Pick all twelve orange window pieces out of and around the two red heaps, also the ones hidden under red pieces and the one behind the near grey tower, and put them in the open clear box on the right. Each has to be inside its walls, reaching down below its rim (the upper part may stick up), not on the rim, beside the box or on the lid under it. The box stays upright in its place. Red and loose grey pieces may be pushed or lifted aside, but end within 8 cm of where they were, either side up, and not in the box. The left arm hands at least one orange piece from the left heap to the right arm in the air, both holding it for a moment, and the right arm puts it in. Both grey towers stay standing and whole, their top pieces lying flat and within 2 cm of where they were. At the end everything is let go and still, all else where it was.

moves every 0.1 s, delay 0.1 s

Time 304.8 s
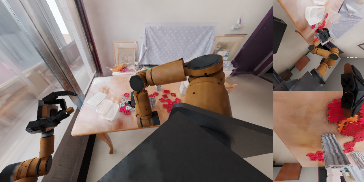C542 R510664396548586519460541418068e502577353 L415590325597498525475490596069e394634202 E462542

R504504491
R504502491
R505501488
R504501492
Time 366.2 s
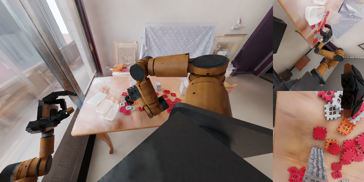C542 R494661396508599508473510404069e503564360 L415590325597498525475490596069e394634202 E462542

R512515499499503498500e500512497
R502503500
hold
hold
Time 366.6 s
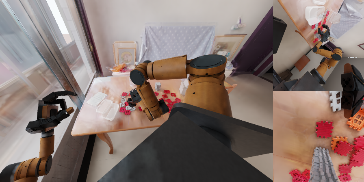C542 R497665395510599507471510405069e503569359 L415590325597498525475490596069e394634202 E462542

hold
R499504500
R499508500
R500508500
R500506500
R500504500e503507507
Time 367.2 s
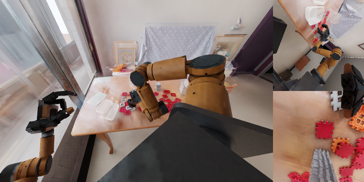C542 R497668395510599507471510405069e503571359 L415590325597498525475490596069e394634202 E462542

R500503500e503506508
R501502500500500500495
R501502500500500499495
R501501500
